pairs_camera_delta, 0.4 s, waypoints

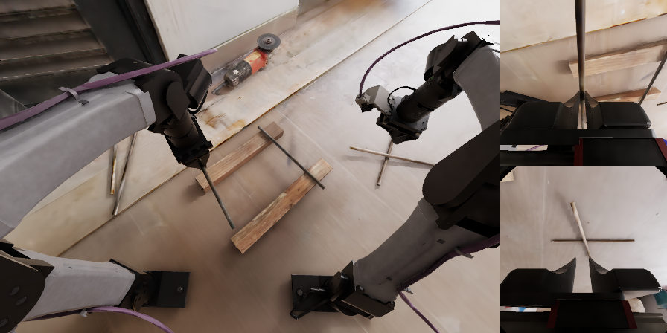R 405 -84 548, -1 32 95, 43 -85 29, 27. L -125 -8 495, -5 28 96, 87 -46 18, 10. Camera 578, 1 -43 -90

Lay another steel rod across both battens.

R: position x=+75 y=+20 z=+49 rotation rx=-0.6 ry=-5.2 rz=-12.7 grip=-1 | L: position x=+81 y=+52 z=+19 rotation rx=+0.8 ry=-5.0 rz=-9.7 grip=-10
